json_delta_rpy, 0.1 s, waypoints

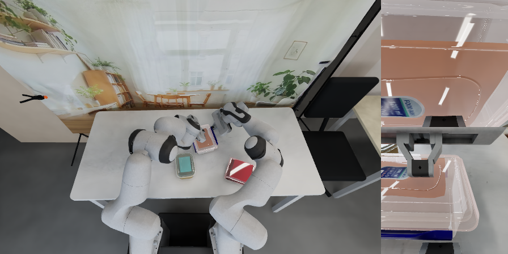R 667 -179 58, -22 74 -64, 96 29 1, 0. L 617 -103 86, 21 -63 -75, 95 32 0, 0. Camera -148 -40 1255, 57 2 -82, 2 -100 -1

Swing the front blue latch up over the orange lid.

{"right": {"position": {"x": -31.7, "y": -2.0, "z": 31.3}, "rotation": {"roll": -7.9, "pitch": -1.6, "yaw": -0.4}}, "left": {"position": {"x": -4.5, "y": 5.7, "z": -5.3}, "rotation": {"roll": 0.7, "pitch": 0.3, "yaw": 0.2}}}
